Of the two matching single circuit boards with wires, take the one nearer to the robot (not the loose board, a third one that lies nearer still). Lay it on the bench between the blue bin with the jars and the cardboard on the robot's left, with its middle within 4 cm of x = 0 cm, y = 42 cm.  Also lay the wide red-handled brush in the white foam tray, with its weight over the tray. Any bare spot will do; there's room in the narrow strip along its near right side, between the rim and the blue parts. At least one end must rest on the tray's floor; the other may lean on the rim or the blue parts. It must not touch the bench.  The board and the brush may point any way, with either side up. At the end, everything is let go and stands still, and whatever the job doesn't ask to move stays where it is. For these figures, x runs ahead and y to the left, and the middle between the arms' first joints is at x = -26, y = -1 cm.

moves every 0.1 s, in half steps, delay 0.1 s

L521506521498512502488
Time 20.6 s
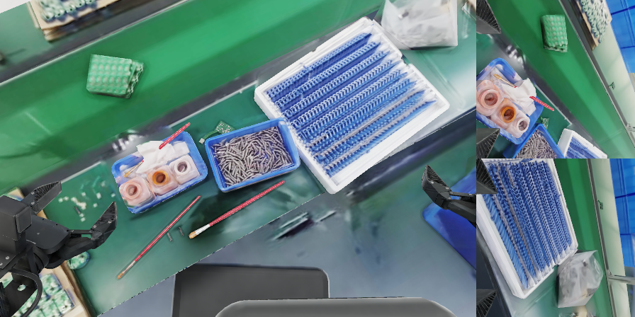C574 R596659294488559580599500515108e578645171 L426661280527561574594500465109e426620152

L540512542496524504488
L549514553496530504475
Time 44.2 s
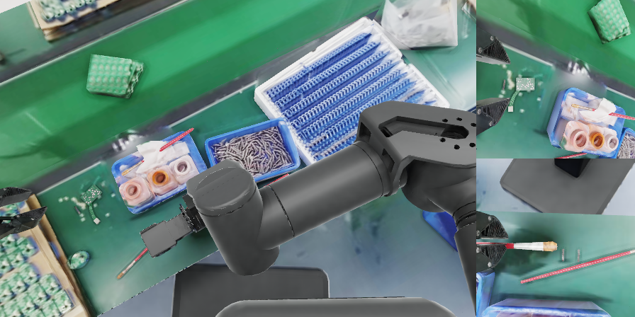C574 R481689268495600497450500586007e557603273 L390676275534587536574500432046e395615171

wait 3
R525500511498500502494
R551500521
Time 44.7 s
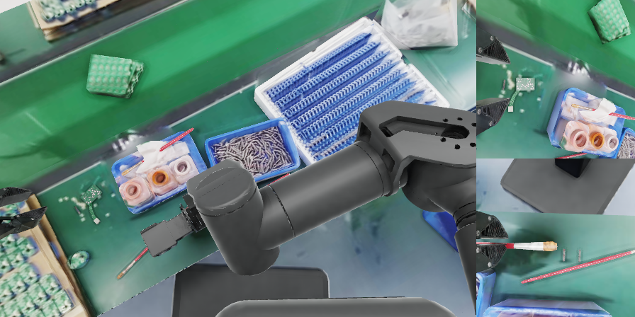C574 R481689268495600497450500587007e557603273 L390676275534587536574500432046e395615171

R571500530500500500494
R571498528500496502494
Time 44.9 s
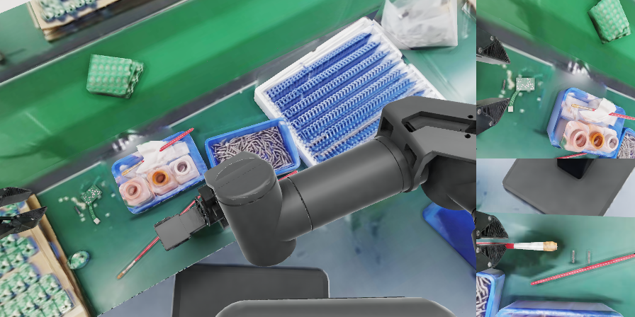C574 R487689271494600496450500586007e565601274 L390676275534587536574500432046e395615171

R571498530
R573498530
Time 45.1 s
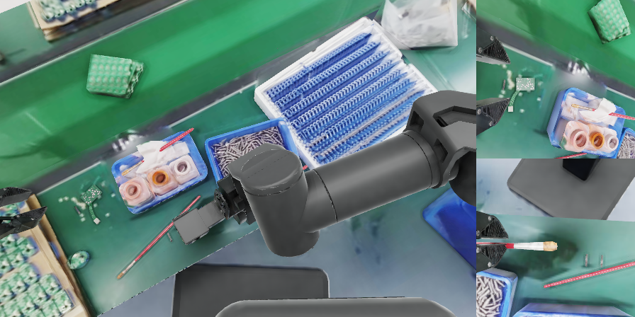C574 R494689273493600496448500586007e572598274 L390676275534587536574500432046e395615171

R571498528500500500494
R571498528498498502494
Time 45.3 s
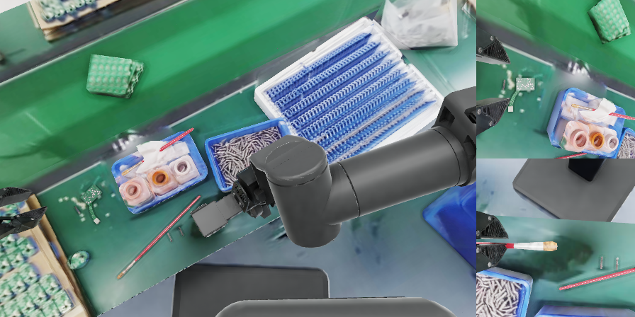C574 R501689276492600496448500585007e580595273 L390676275534587536574500432046e395615171

R573500530
R575500530
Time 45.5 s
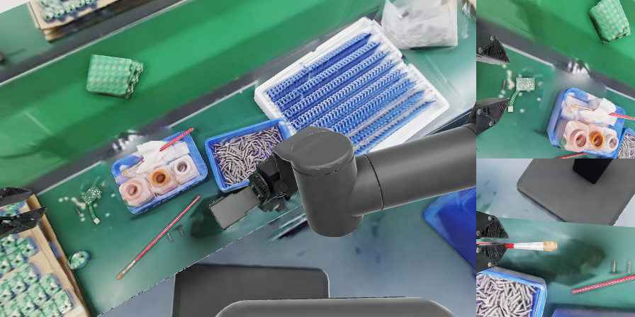C574 R508688278491599495447500585007e587592271 L390676275534587536574500432046e395615171

R573498528500500500494
R571498528500498502494
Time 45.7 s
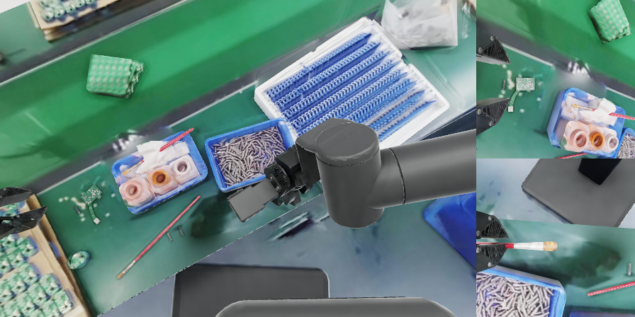C574 R515688281491599494447500585007e594589268 L390676275534587536574500432046e395615171

R573498530
R575500530498500500494
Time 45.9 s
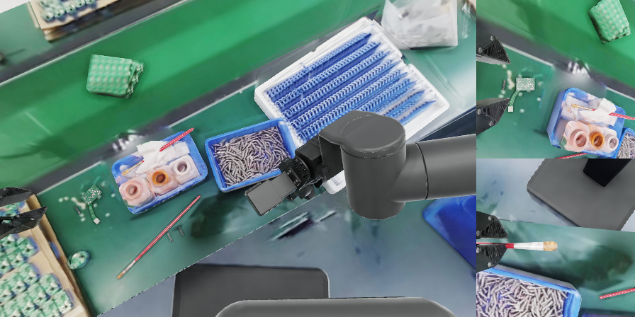C574 R521688284490599494446500584007e600587265 L390676275534587536574500432046e395615171

R575498530e556494459
R574498532500500500494e554498457
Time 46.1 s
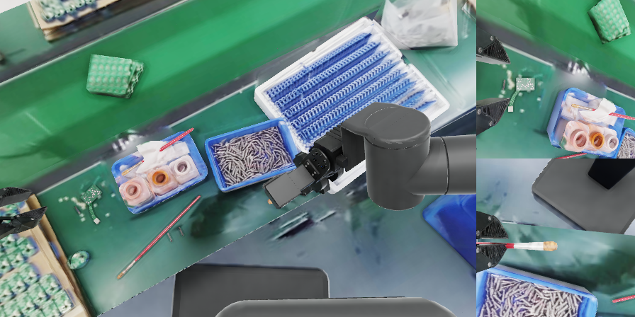C574 R529688287490599493445500583007e606585262 L390676275534587536574500432046e395615171

R569502526
R573502526498500502494
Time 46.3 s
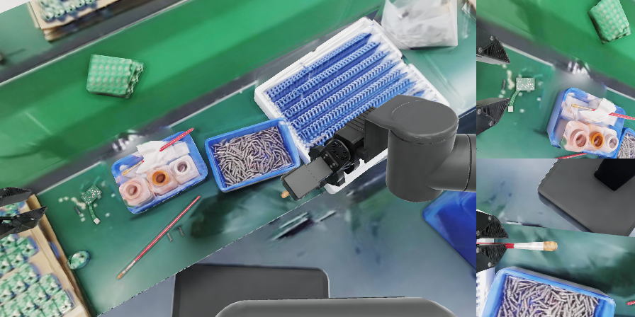C574 R536687289490599493444500583007e611585257 L390676275534587536574500432046e395615171

R573498528
R574498532500500502494
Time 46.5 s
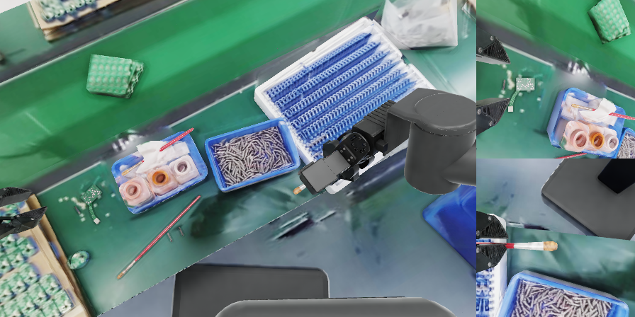C574 R542687292489599492444500583007e615584254 L390676275534587536574500432046e395615171

R573500530
R577500530
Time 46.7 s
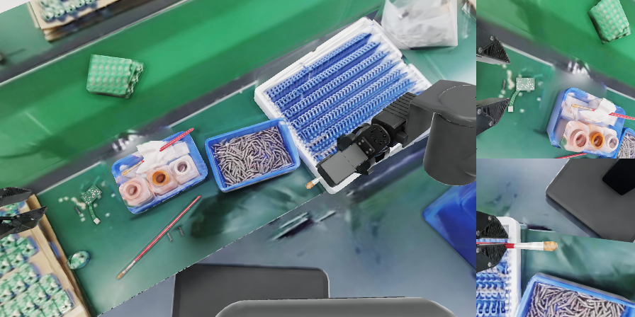C574 R549687295488599492443500582007e618583250 L390676275534587536574500432046e395615171

R573500528498500500494
R573500528e519508473
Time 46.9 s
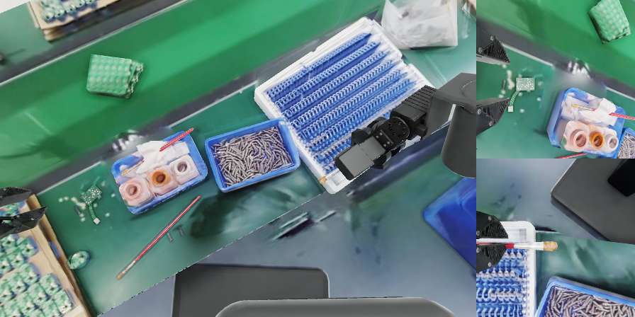C574 R556687297487599491443500582007e620582248 L390676275534587536574500432046e395615171

R575502530500500502494e517512475
R563504523
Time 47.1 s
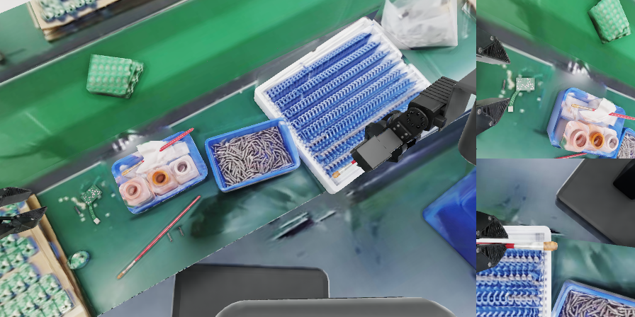C574 R562686300488599491442500582007e621583246 L390676275534587536574500432046e395615171

R545504514
R533508512
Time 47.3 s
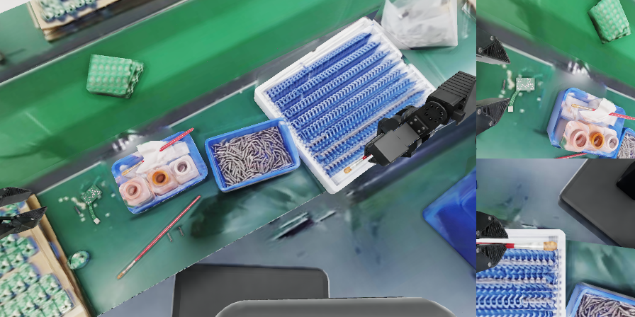C574 R569687302486599491442499582007e623583244 L390676275534587536574500432046e395615171

R531514512498498500494
R532516510
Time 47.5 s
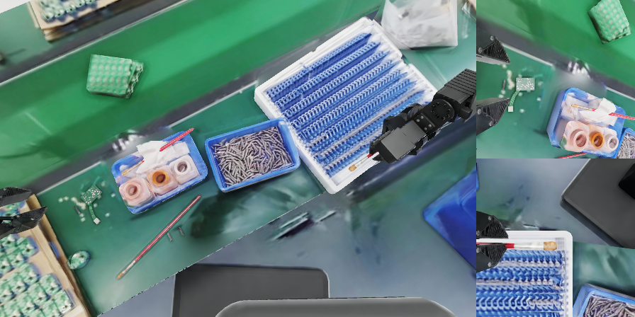C574 R571687303486599491442499582007e623583244 L390676275534587536574500432046e395615171

R526516505
R520514505
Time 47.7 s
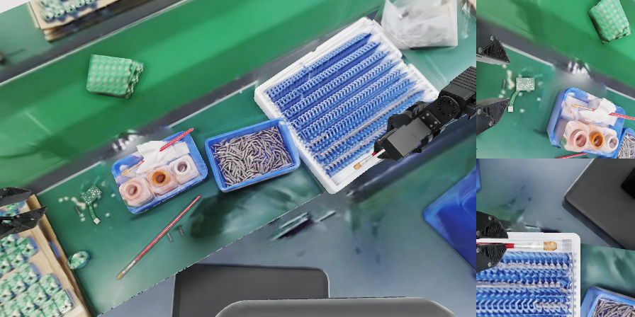C574 R575688305486599490442500581007e622584244 L390676275534587536574500432046e395615171

R516512505
R512510503498500502494
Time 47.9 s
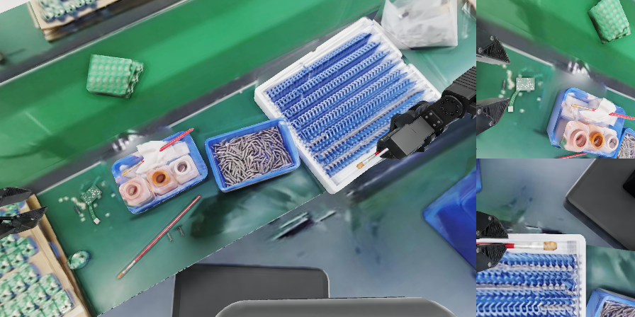C574 R577689306486599490442500581007e622584244 L390676275534587536574500432046e395615171

R512510501
R512508503
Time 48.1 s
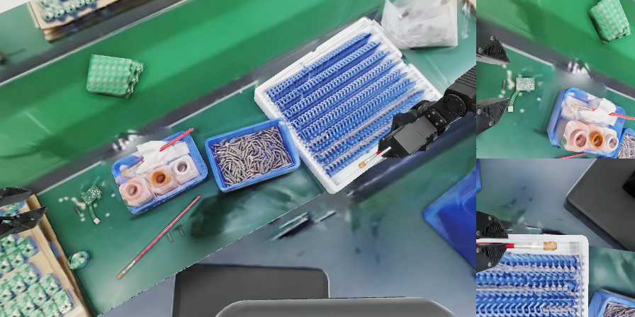C574 R578690306485598490442500581007e622585245 L390676275534587536574500432046e395615171

R512508503
R510508501
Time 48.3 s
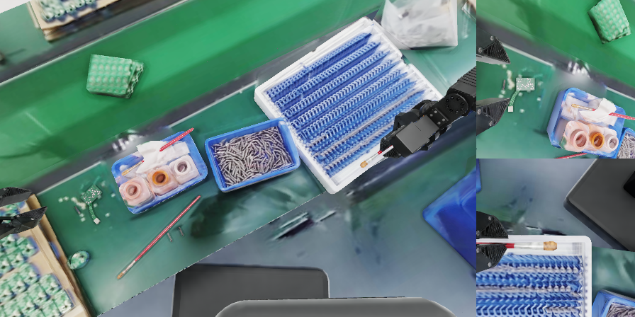C574 R579690306485598490442500581007e622585245 L390676275534587536574500432046e395615171

R504506498
R502504498
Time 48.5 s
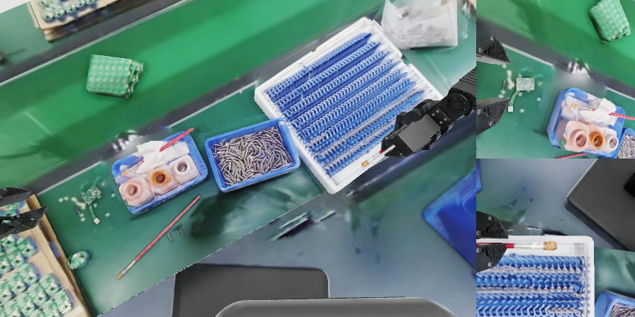C574 R580691307485598490442500581007e622585245 L390676275534587536574500432046e395615171

R500504498
R500504498
R500504498
hold
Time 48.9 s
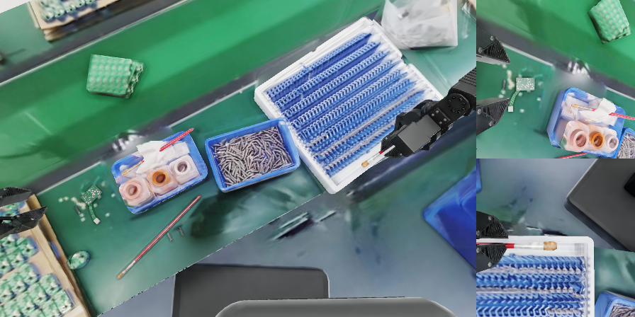C574 R580691307485598489442500581007e622585245 L390676275534587536574500432046e395615171

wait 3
R492514502
R484524503
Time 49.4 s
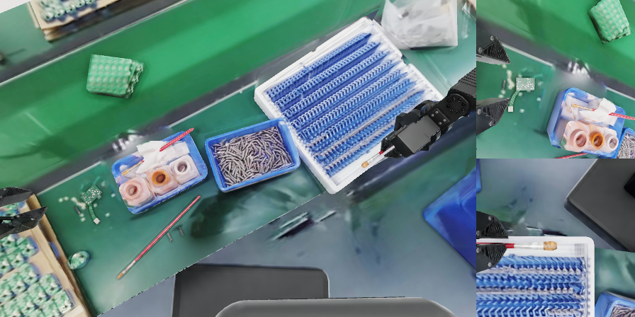C574 R580692307485598490442500581007e621586245 L390676275534587536574500432046e395615171

R482524499500498500494
R488516499
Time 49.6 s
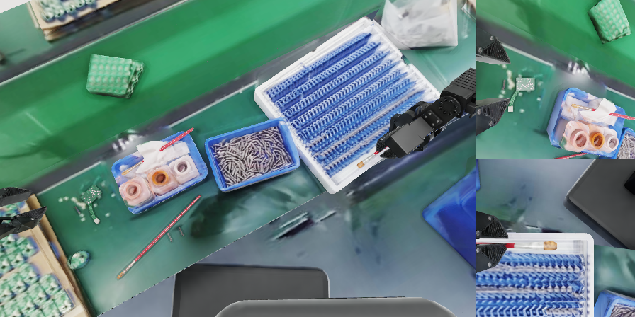C574 R578694307485598490441500581007e620587247 L390676275534587536574500432046e395615171

R496514500
R498514500
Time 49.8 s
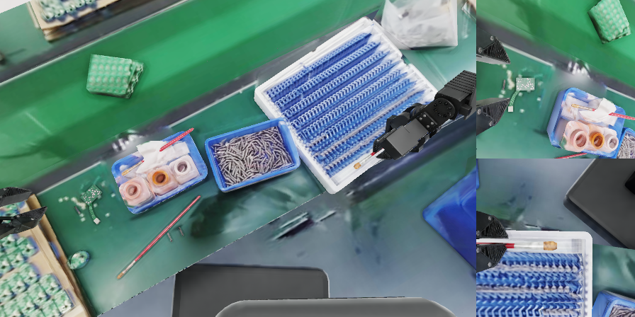C574 R577696307485598490441500581007e620587247 L390676275534587536574500432046e395615171

R498514498
R498514500
